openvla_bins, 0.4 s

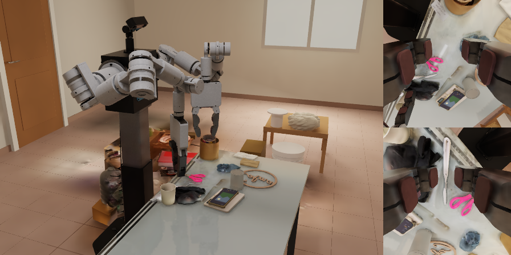R -61 219 1776, -1 94 35, -31 -33 89, 41. L 74 34 1939, 0 94 34, 100 -3 9, 69. Camera 895, 0 -94 -34

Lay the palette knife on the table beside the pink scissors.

128 128 128 128 128 128 103 138 114 139 128 130 129 164
